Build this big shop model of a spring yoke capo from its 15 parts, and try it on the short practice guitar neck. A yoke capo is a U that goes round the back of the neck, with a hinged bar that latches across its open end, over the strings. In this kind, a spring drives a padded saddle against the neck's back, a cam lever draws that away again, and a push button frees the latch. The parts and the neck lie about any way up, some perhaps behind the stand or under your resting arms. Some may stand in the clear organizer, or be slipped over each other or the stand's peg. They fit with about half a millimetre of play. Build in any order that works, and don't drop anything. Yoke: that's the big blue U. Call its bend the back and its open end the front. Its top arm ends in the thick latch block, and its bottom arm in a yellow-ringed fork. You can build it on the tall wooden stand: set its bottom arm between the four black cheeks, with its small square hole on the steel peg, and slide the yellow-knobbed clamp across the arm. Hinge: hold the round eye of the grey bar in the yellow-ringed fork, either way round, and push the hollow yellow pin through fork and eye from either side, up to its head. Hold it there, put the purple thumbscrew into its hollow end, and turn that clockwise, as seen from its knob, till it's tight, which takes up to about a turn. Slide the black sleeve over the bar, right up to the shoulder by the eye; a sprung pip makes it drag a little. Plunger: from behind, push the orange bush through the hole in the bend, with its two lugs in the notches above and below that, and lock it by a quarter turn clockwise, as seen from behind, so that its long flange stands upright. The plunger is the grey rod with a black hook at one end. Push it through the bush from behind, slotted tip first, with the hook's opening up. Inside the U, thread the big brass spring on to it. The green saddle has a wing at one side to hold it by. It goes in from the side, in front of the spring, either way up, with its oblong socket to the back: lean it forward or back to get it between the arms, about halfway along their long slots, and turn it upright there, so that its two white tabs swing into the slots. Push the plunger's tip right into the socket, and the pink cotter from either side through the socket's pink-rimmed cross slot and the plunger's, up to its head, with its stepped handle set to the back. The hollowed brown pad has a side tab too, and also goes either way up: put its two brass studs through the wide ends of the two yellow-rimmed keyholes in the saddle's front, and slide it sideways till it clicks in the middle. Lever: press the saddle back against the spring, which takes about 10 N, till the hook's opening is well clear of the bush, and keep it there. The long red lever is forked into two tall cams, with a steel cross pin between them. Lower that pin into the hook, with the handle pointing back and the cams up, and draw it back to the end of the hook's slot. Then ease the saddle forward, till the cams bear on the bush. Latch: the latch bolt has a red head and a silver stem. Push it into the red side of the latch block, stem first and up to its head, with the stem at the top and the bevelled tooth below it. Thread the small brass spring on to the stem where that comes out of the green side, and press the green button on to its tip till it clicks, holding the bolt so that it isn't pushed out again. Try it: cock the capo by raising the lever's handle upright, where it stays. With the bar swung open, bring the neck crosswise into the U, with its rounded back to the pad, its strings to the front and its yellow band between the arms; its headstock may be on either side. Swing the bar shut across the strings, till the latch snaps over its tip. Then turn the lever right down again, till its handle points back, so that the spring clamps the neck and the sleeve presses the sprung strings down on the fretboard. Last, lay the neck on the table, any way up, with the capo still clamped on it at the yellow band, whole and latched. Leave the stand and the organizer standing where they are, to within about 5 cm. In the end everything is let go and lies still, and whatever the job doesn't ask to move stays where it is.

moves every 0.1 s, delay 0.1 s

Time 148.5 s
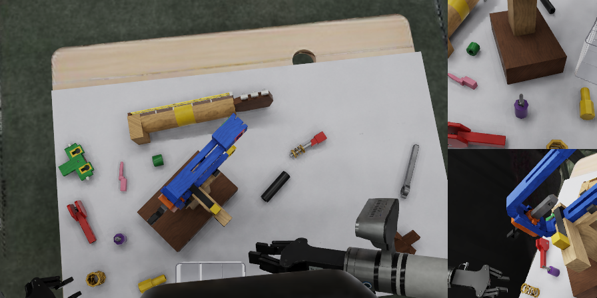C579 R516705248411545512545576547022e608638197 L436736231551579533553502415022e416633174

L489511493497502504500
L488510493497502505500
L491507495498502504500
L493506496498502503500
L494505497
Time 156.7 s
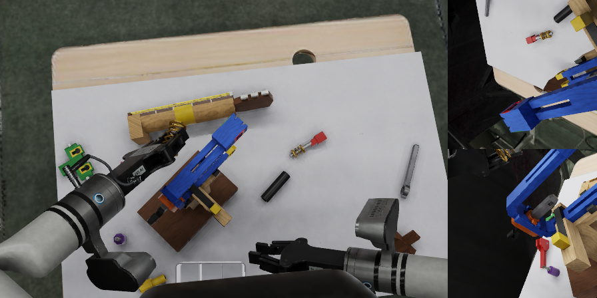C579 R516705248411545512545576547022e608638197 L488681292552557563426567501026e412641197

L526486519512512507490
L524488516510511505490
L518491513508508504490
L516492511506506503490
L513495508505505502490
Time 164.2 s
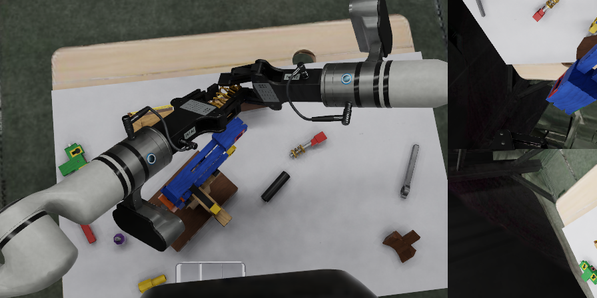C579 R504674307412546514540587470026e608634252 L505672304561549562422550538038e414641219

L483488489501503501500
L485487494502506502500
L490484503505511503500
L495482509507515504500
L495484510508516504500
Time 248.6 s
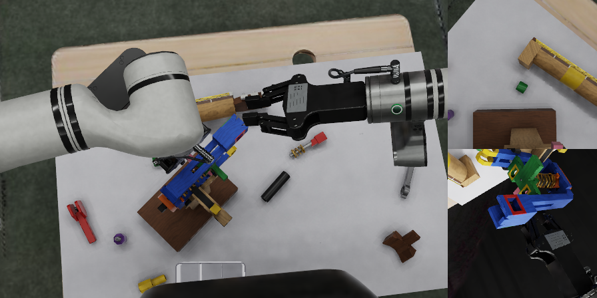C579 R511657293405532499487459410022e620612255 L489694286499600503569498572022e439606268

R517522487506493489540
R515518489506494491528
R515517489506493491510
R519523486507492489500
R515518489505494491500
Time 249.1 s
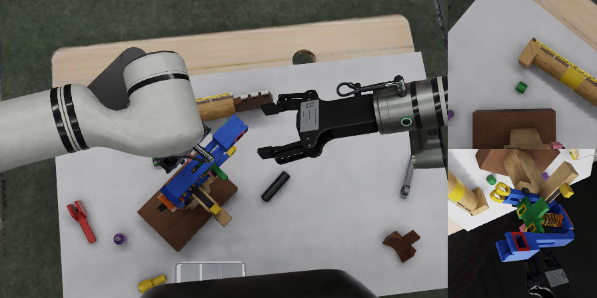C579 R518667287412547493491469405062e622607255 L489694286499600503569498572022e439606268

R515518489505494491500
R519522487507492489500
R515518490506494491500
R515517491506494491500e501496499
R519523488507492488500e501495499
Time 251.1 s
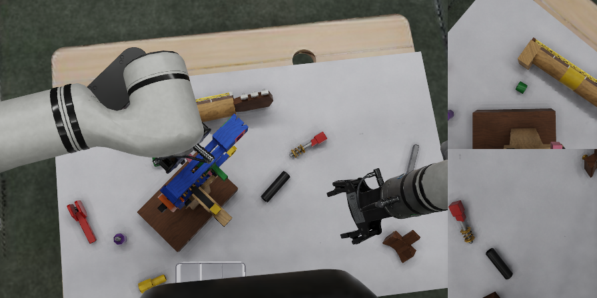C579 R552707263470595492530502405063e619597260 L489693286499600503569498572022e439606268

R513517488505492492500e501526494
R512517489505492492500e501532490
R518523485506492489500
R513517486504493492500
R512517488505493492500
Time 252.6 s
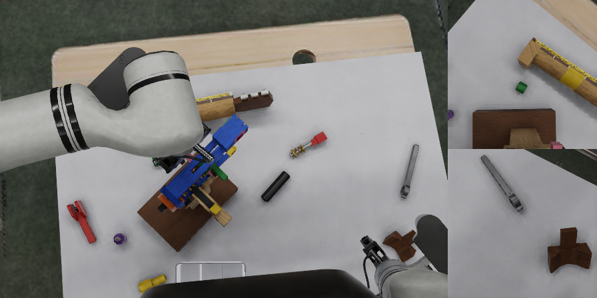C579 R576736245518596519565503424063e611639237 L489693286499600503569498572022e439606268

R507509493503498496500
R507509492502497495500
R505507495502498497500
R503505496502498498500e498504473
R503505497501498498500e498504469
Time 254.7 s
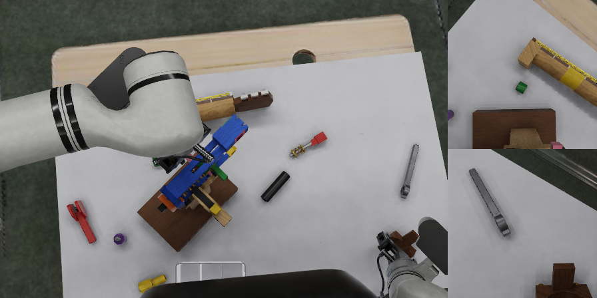C579 R589749249527592527570500429063e609643214 L489693286499600503569498572022e439606268

R502506503e496501489
R501506499
R500506501
R501506502
R500506502
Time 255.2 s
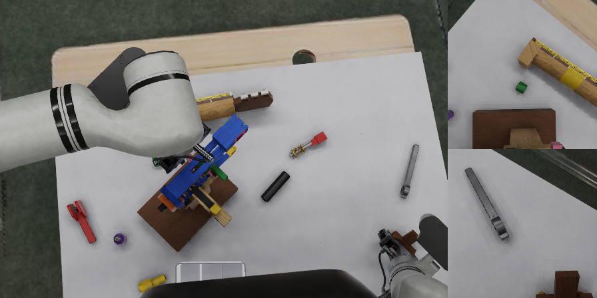C579 R591752250527592527570500429063e608644212 L489693286499600503569498572022e439606268

R501505502
R500502502
Re498500495
Re498500494
R498501499
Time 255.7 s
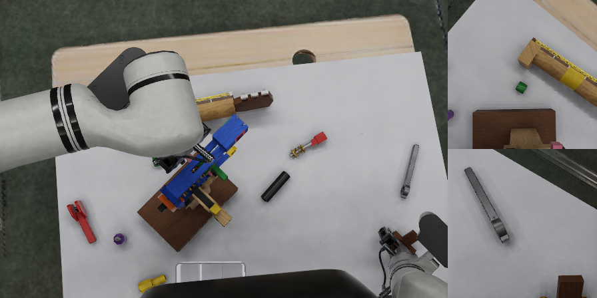C579 R591753251527592527570500429063e607644212 L489693286499600503569498572022e439606268

hold
hold
hold
hold
R500500500499500500460
R500500500499500500460
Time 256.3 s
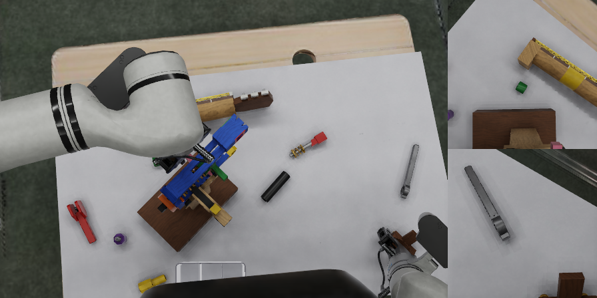C579 R591754251527593527570500429058e607644211 L489693286499600503569498572022e439606268

R500500500500500500460
R500500500500500500460
R500500500500500501460
R500492499
R501485499
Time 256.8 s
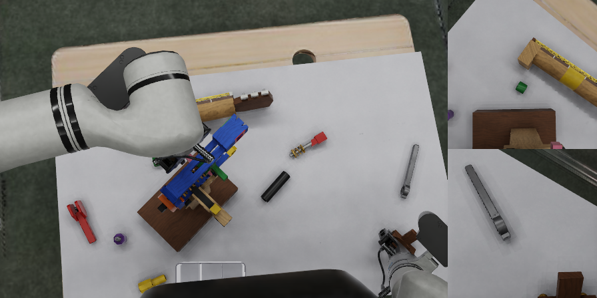C579 R591753251526593527570501429054e607644211 L489693286499600503569498572022e439606268

R502480499
R503477499
R503486499
R504496498e500499495
R502499499e498501496
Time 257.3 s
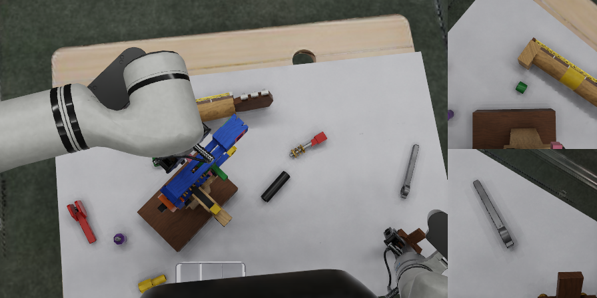C579 R591745251526593527571501429054e611641210 L489693286499600503569498572022e439606268

R499500500
hold
hold
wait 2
R488490501498495504490 L485498501502496500500
R477480502496491508490 L470496502504492499500
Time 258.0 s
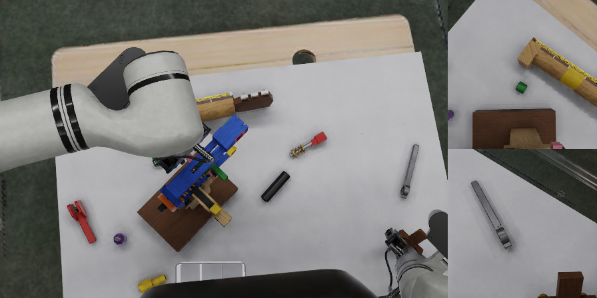C579 R590744251524593526571501430054e611640210 L488693286499600504568498573022e438605268

R481481503497492507490 L469497503503492500500
R484482503496492506490 L471497502503492500500
R478478503495490508490 L468496501505491499500
R482481504497491507490 L470497502504492499500
R482482503497491507490 L471497502503492499500
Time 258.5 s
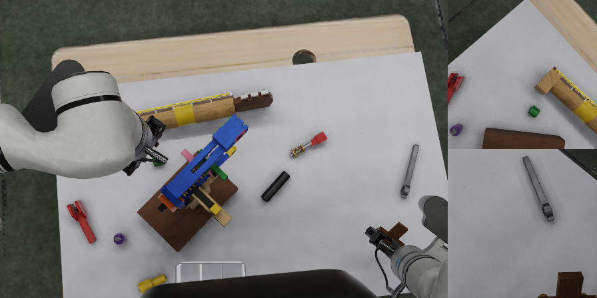C579 R577734252506597522582508443054e618634217 L473691287499599510557492582022e423604262

R478478503495490509490 L468496502504491499500
R480481505497492508490 L470497501504492500500
R483482504497492507490e508485518 L471496502504492500500
R478479502495490509490 L468495502504491499500
R481482504496492507490 L471497502504492500500
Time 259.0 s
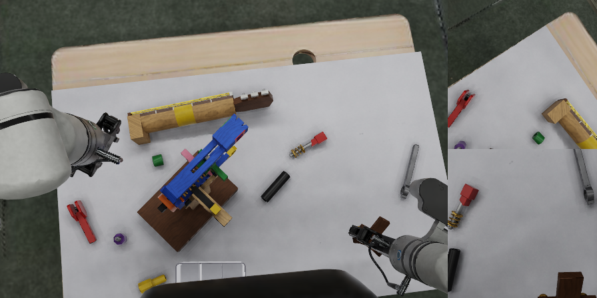C579 R566724253488598514588517456054e624626227 L458689288499599517544485589022e411602254

R482482503496491507490 L486499500502496500500
R476478503495489509490 L498500500
R481481505496492507490
R481481504497493507490
R478478503497491508490
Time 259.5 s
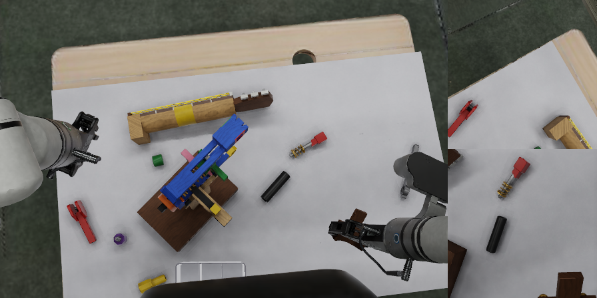C579 R555714255473596503591527469054e626616240 L452688288498598520539483590022e407601250

R479479505497491508490
R479479504497491507490
R476477504496491508490
R478480504497492508490
R479480505497492508490
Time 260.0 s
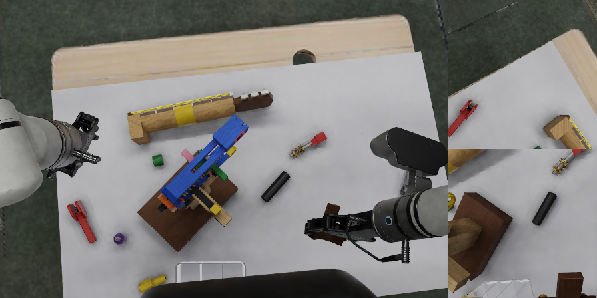C579 R543703256459591491591539484054e624608250 L452688288498598520539483590022e407601249

R476477503495490509490
R478480504496493507490
R479481501495493507490
R476478500495490509490
R478480502496493507490
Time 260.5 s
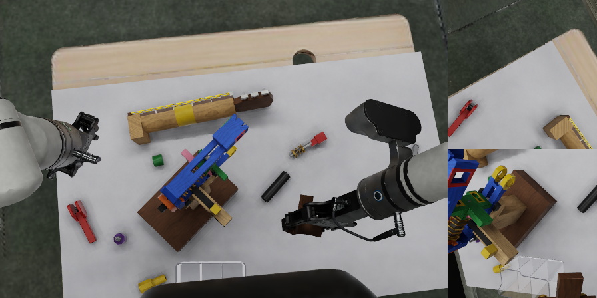C579 R532693258449583478585552496054e620606258 L452688288498598520539483590022e407601249

R478480499495492507490
R476477500495489509490
R478480500495491508490
R478480499495491507490
R475477500495490509490
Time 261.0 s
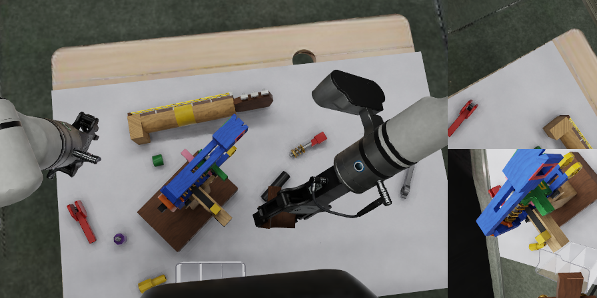C579 R521683259442573463577563504054e613610265 L452688288498598520539483590022e407601249

R477479500496491508490
R479480498495491507490
R478479500495490508490
R479480500496491508490
R488489497498495504490
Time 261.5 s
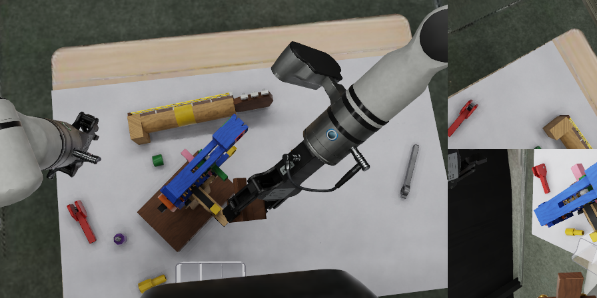C579 R509672261440561449566575511054e601614272 L452688288498598520539483590022e407601249

R490491498498496503490
R490490499498495504490
R489489499498495504490
R492491498498496503490
R493493499498497502490
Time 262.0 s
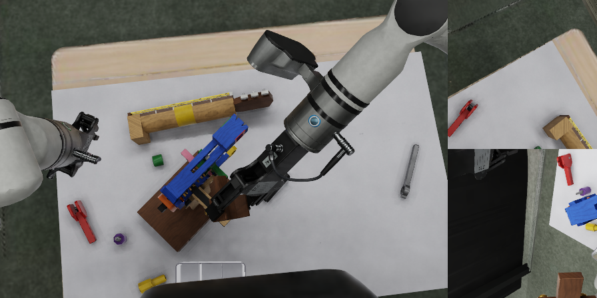C579 R504667261440555442560579514054e594615276 L452688288498598520539483590022e407601249

R495494499498497502490
R495494499499497502490
R495495499
R495495499499498502490
R496495499499498502490e492505501
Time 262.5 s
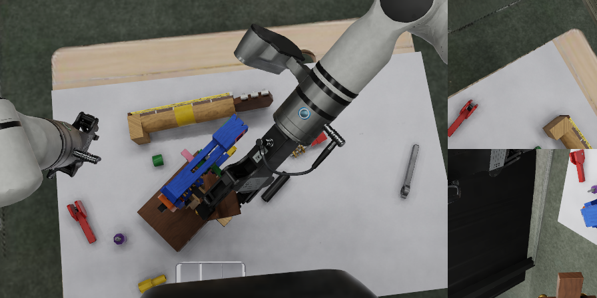C579 R501665261441552439557581515054e589615278 L452688288498598520539483590022e407601249

R498496499
hold
hold
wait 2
L509491493500507497500
L518482485500514493500
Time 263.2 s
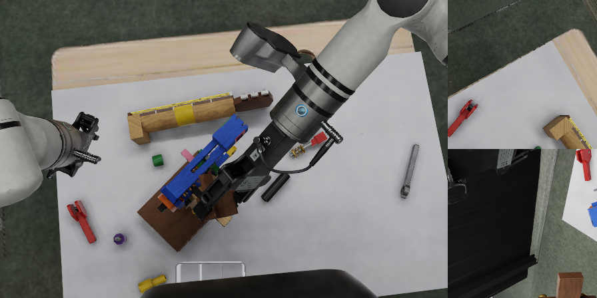C579 R500664261441551438555582515054e588616278 L453688287499598520541483589022e406600249

L519479482500515492500
L518480483501514492500
L519480483501515492500
L519480482500515492500
L519479482500514492500
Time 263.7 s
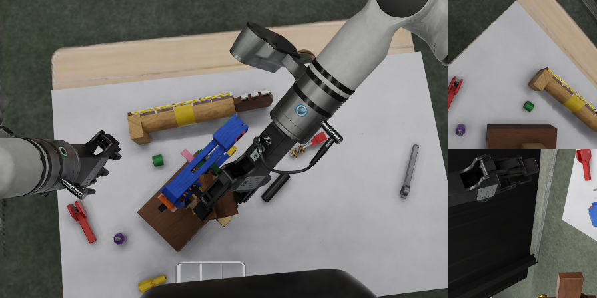C579 R500664261441551438555582515054e588616278 L464677279519597518563474574022e400595241

L519479482500514492500
L519480482500515492500
L519480482500515491500
L520480482500515491500
L519480482500514492500
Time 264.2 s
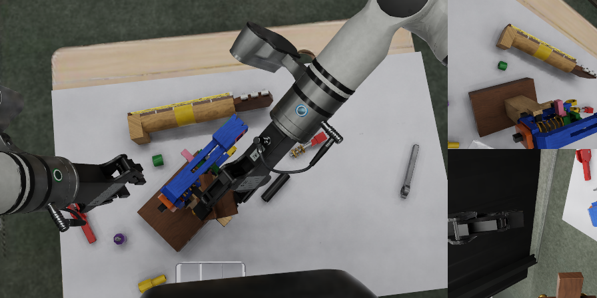C579 R500664261441551438555582515054e588616278 L475666269538592510577462552022e396592235

L519480482500514492500
L519480482500515492500
L520480482500515492500
L521479481499515492500
L521479481500515492500
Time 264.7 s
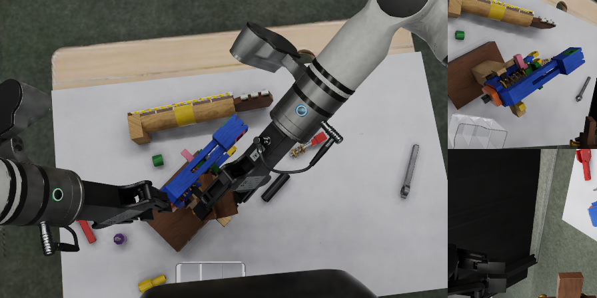C579 R500664261441551438555582515054e588616278 L485655260553585498582450529022e396593235

L521479481500516492500e507513512
L512488488500509495500e505511509
L504497496
hold
hold
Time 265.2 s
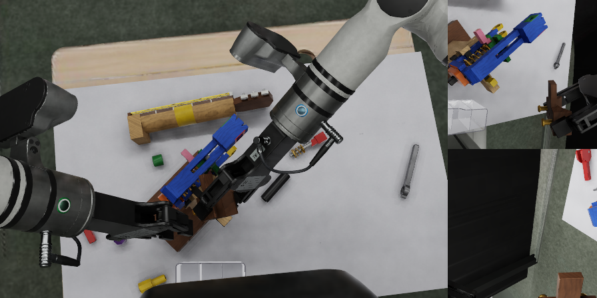C579 R500664261441551438555582515054e588616278 L491649255559580489580443516022e398597238

hold
L497505513499499500500
L495509527
L496509528499498500500
L506514522
L512518519499499499500
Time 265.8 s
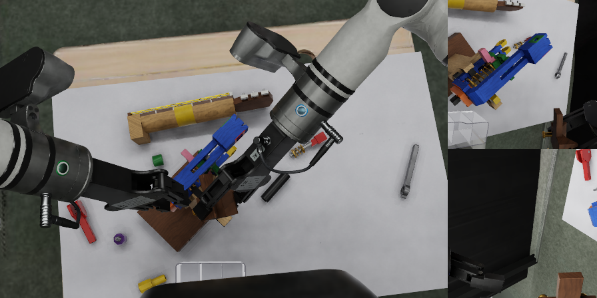C579 R500664261441551438555582515054e588616278 L490653264560580490580443518022e400600241

L514516516
L509510511
L509509505499500500500
L510510503
L509509502
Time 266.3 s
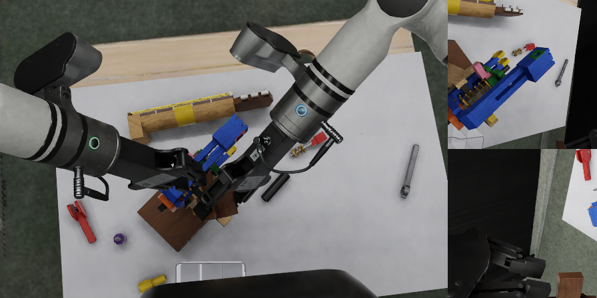C579 R500664261441551438555582515054e588616278 L495660270560579489579442520022e405605246

L507507502e505510503
L505506500e504509501
L505505499
L504505499
L504505499
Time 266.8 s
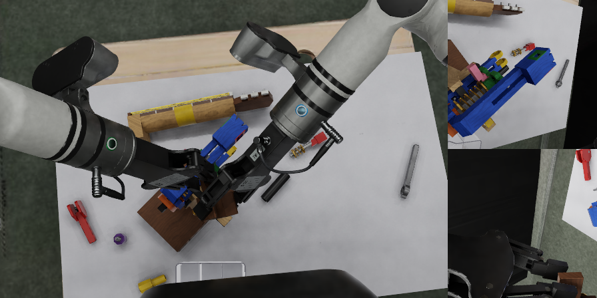C579 R500664261441551438555582515054e588616278 L498663271560579489579442520022e407609248

L504505499
L504505499
L502502499
hold
hold
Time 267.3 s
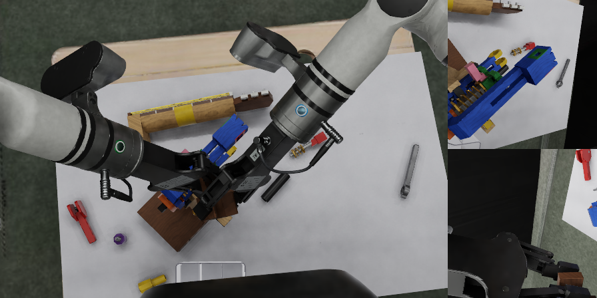C579 R500664261441551438555582515054e588616278 L500665270560579489579442520022e408610248

hold
L500500500500499500478
L500500500500499500478
L500501501500500500490
L500500501500500500494
L500500501500500500494
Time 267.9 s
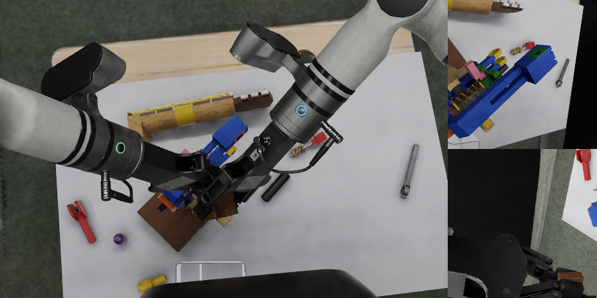C579 R500664261441551438555582515054e588616278 L500665270560579489579442520007e408610248

L499500501500500500494
L499500501
L500500500
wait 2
R500500500500500500514
R500500500500500500510
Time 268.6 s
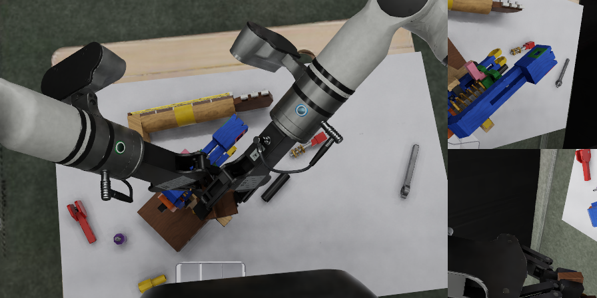C579 R500664261441551438555582515054e588616278 L500665270561579489579442520007e408610248

R500500500500500500508
hold
hold
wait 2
R507495507
R513489514
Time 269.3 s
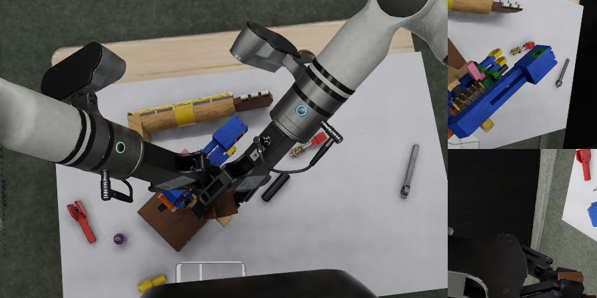C579 R501663261441551438555582515062e589616277 L500665270561579489579442520007e408610248

R518490510501503501500
R521493501501505501500
R524505492502509501500
R524513485503513503500
R520514487502511502500
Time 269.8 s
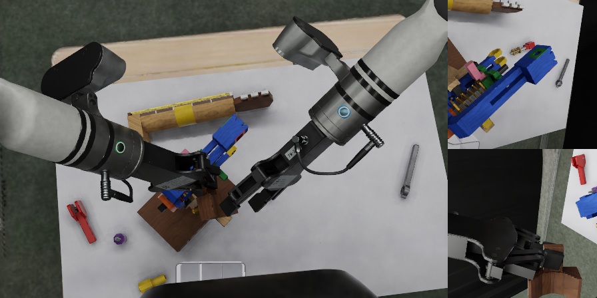C579 R510661261434551444554584513062e601616271 L500665270561579489579442520007e408610248

R516519490502512501500e532516460
R514525489503514503500e532520450
R514524489502511502500
R509525493502512502500
R507531494503513503500
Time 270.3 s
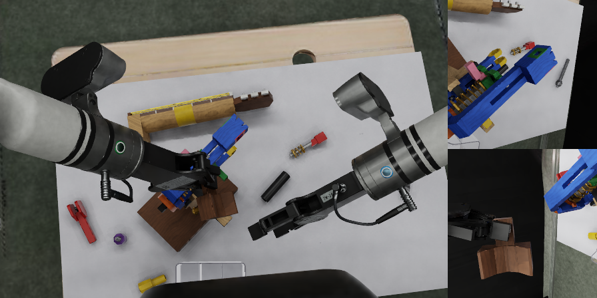C579 R518671254422549461551586506062e618623249 L500665270561579489579442520007e408610248

R507530494502512502500
R502529497502511502500
R499533499502511502500
R499533499501511502500e491522462
R499519500500507502500e492515474
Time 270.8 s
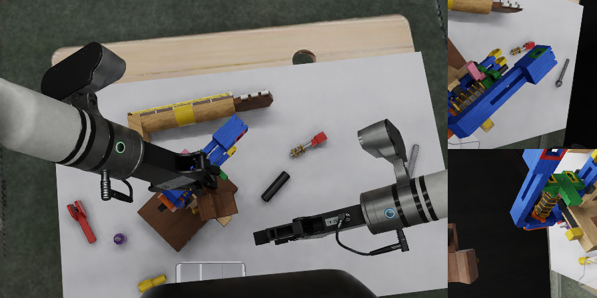C579 R520687253414547480548588501062e620631230 L500665270561579489579442520007e408610248

R497514501500505502500
R497516503501505501500
R497517502501505500500
R497513502501504501500
R498510502500503501500
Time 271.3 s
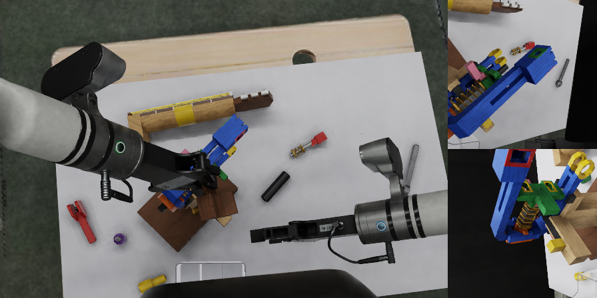C579 R518696253412546489546589498062e617636221 L500665270561579489579442520007e408610248

R498509502
R498507502500502500500
R498506501
R499507500501502500500
R499507501
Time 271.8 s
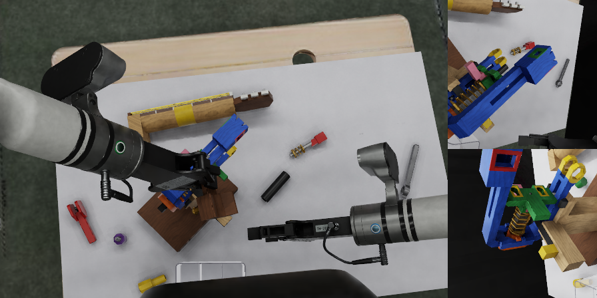C579 R517699254411545492545589497062e615639220 L500665270561579489579442520007e408610248

R499506501500502500500
R499503501
R500502500
hold
hold
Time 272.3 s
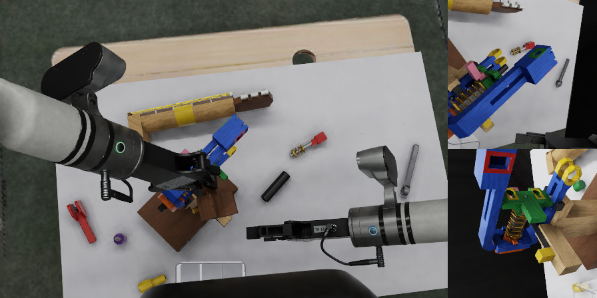C579 R517701254411545494545589497062e614639218 L500665270561579489579442520007e408609249

L497497515499497503494
L494493529498495505494
L494491532498495505494
L494495530496494506494
L493500532495493507494
L495501527496494506494
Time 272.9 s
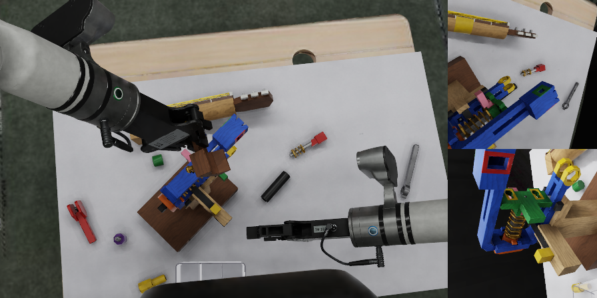C579 R517701255411545494545589497062e614640218 L496663285554584491581451532007e414604256

L495506526496493508494
L494512529495491510494
L496509520497494507494
L497514515496493507494
L494523518494490509494
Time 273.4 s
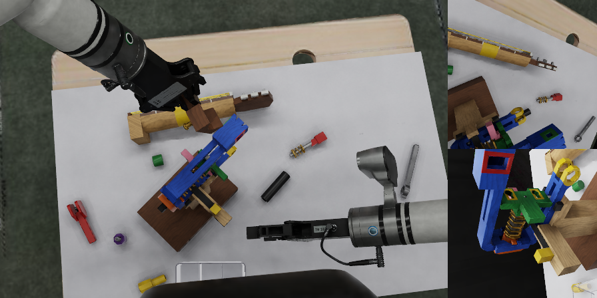C579 R517701255411545494545589497062e614640218 L493667299543590492581465547007e425599264

L497517511496494506494
L499519506496495506494
L496529507495492508494
L497525505496494507494e520511505
L499526501496494506494
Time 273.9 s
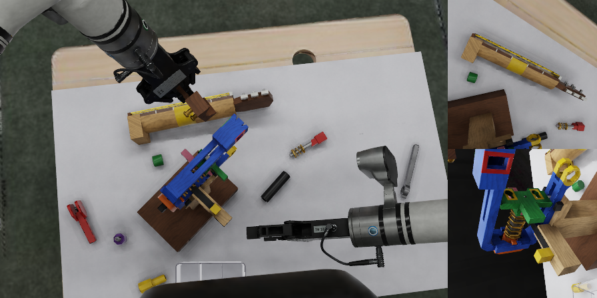C579 R517701255411545494545589497062e614640218 L490678305532594490577480561007e435601268

L499532498496493507494
L498533497496494507494
L500531495497494505494
L501532491497495505494
L500530490497496505494
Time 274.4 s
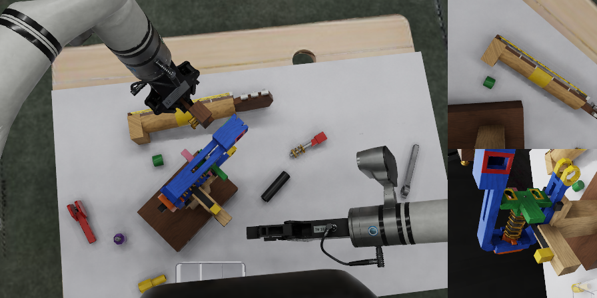C579 R517701255411545494545589497062e614640218 L489694304523596487570493571007e443607269

L500518494498497503494
L503512492
L505513490499499501494
L506513489498499502494
L504509493
